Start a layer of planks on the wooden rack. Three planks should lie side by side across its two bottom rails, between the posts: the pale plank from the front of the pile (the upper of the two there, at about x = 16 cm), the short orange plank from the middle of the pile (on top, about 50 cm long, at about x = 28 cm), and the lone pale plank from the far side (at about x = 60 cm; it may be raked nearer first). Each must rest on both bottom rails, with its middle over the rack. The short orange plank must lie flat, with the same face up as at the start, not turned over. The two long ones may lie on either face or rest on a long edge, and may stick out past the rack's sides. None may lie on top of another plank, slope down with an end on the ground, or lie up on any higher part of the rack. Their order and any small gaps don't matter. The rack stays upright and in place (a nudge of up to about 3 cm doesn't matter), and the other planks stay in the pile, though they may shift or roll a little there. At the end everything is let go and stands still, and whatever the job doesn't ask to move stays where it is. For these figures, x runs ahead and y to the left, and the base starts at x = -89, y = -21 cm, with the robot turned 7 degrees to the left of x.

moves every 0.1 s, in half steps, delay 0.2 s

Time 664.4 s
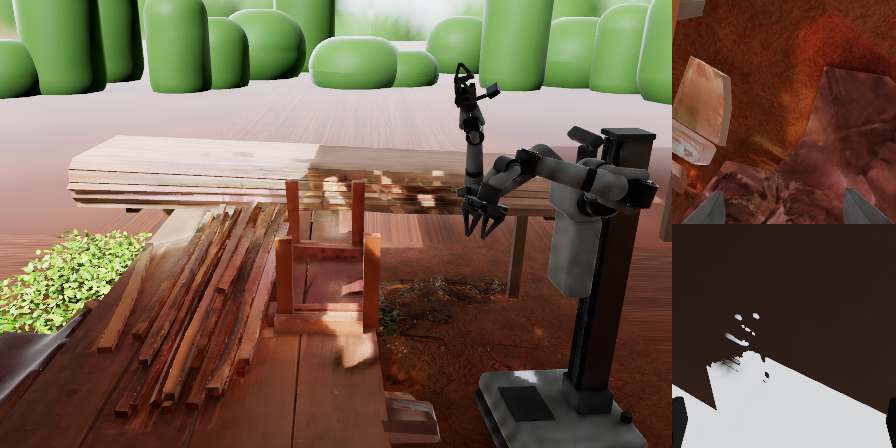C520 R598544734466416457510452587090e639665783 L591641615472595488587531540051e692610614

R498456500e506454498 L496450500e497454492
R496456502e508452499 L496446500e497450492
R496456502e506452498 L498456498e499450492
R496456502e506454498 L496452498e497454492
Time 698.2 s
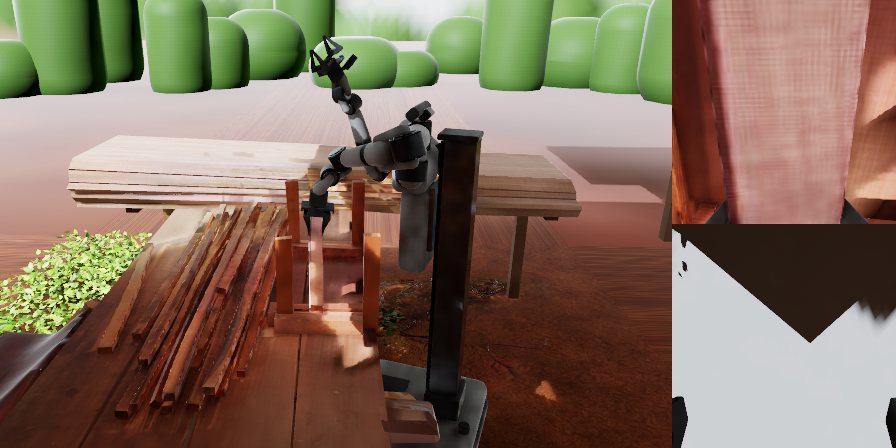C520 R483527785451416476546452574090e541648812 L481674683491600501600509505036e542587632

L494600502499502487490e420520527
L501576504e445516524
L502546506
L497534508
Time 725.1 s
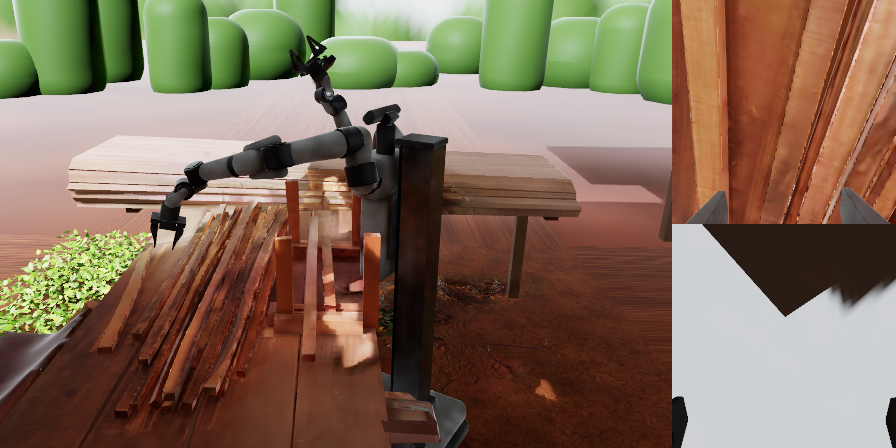C520 R466527785447416487561452563090e529648799 L366674668475597495594526522049e459597649

B511517487
B511516487
B511516487
B510516487
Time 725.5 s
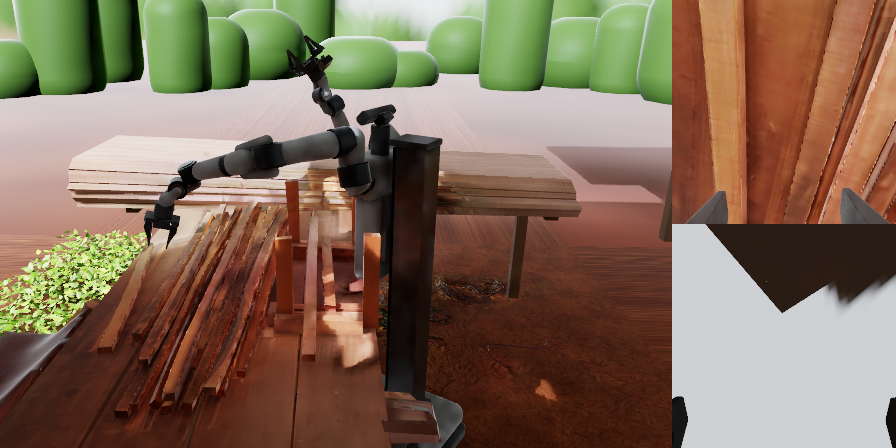C520 R464527785447416489563452561090e527648797 L361674671475597496595526519049e453597649

B510516488
B510516488
B510516488
B510516487
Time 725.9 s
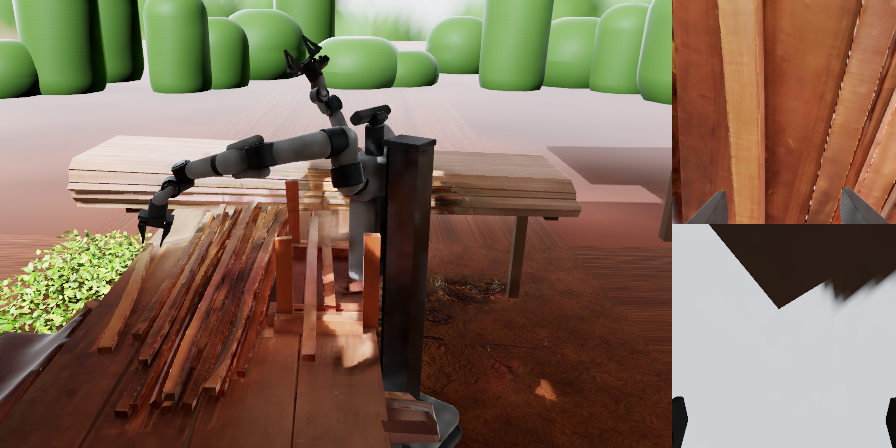C520 R462527785446416490564452560090e525648795 L355674675474597496595526516049e447597650

B510516487
B507512491
B505508495
B502505498
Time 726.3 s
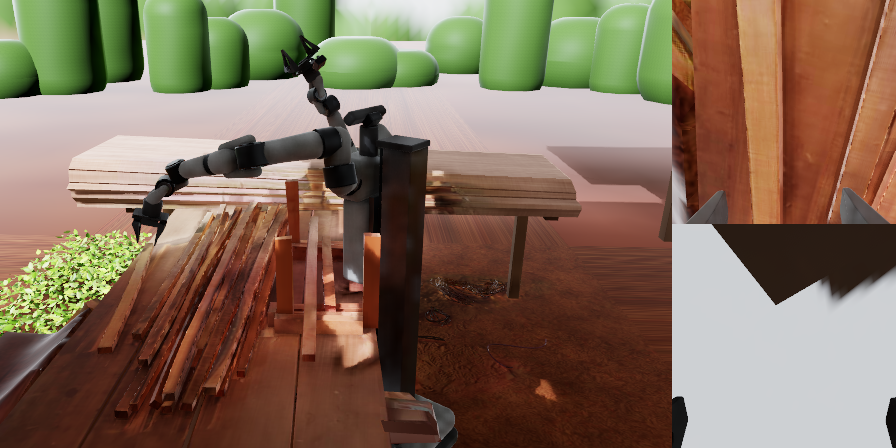C520 R460527786446416492566452558090e523648794 L350674678474597497596526513049e441597650

hold
hold
hold
hold
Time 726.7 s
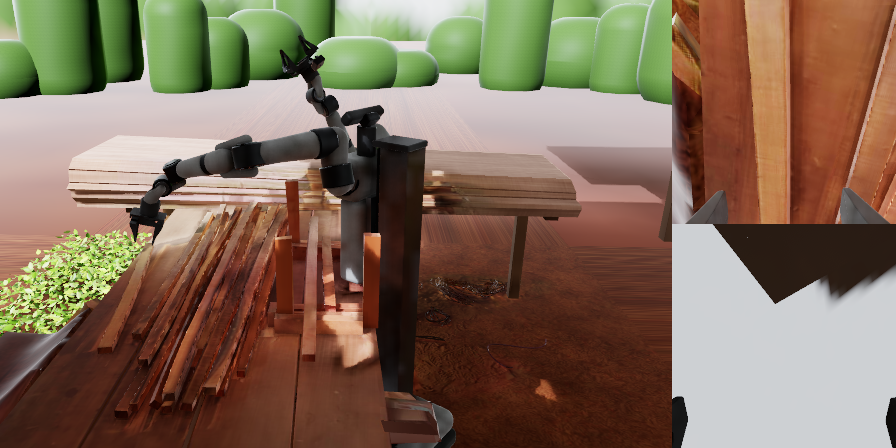C520 R459527785446416492566452557090e523648793 L349674678474597497596526513049e439598651

L482540497501500494500
L467584494501500489500
L465616492502500483500
L470624498501502482500
L478596505501502486500
L489576509503502487500
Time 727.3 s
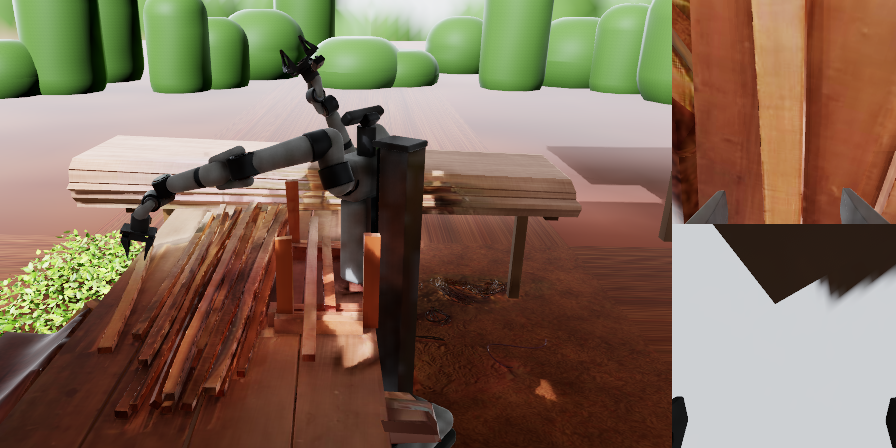C520 R459527785446416492566452557090e523648793 L341688676479598498597521513049e433607659

L498540510501502492500
L510520510501500494500
L505502506
L501498504
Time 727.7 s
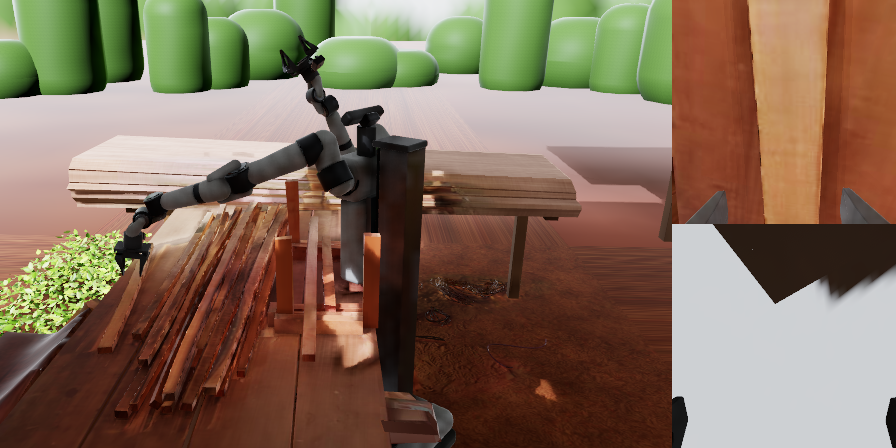C520 R459527785446416492566452557090e523648793 L338701676486599498598514512049e429618671

L500496503
L500494503
L500496503
L500496503
L498496501
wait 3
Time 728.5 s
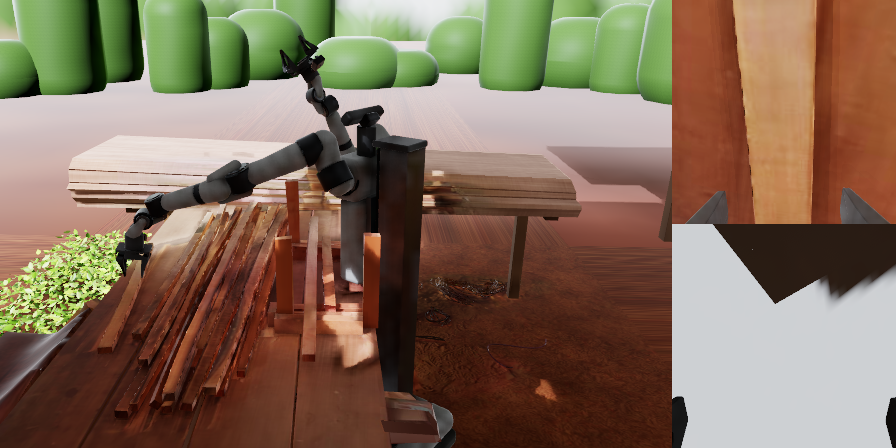C520 R459527785446416492566452557090e523648793 L338701676486599499598514513049e429619671

hold
L495516504501500494500
L497524503501498494500
L506552511501500489500
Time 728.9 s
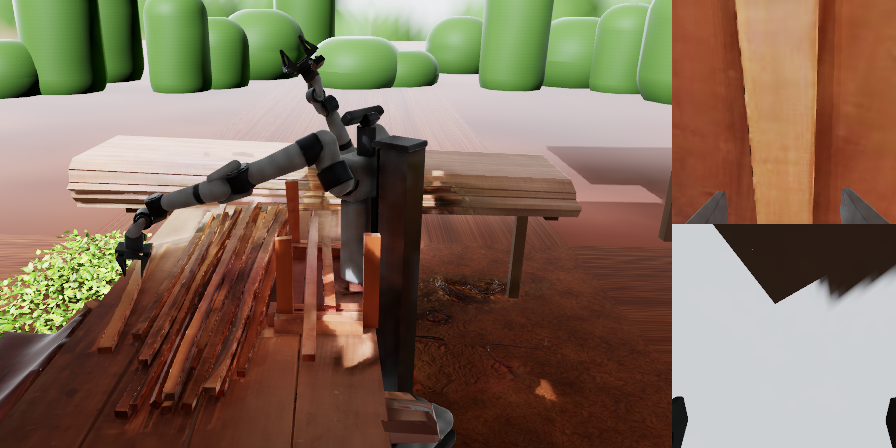C520 R459527785446416492566452557090e523648793 L336699677485599499598515513049e429621671

L510556500500498487500
L509548495499498493500
L512550496
L509538498
